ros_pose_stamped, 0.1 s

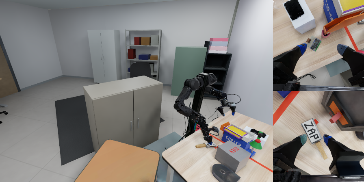R 250 -152 49, 40 24 -89, 64 -76 9, 50. L 217 209 150, 58 -28 -76, -44 -90 -1, 94. Camera 590 -1112 843, -76 52 -39, 56 83 0
right_pose: {position: {x: 0.2499, y: -0.1518, z: 0.0494}, orientation: {x: -0.909, y: -0.341, z: -0.235, w: 0.041}}
right_gripper: {position: 0.0503}
left_pose: {position: {x: 0.2173, y: 0.2088, z: 0.1503}, orientation: {x: 0.914, y: -0.214, z: 0.336, w: 0.073}}
left_gripper: {position: 0.0936}

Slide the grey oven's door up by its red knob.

right_pose: {position: {x: 0.2511, y: -0.1523, z: 0.0513}, orientation: {x: -0.922, y: -0.270, z: -0.276, w: 0.030}}
right_gripper: {position: 0.0507}
left_pose: {position: {x: 0.2172, y: 0.2089, z: 0.1501}, orientation: {x: 0.914, y: -0.214, z: 0.336, w: 0.073}}
left_gripper: {position: 0.0946}
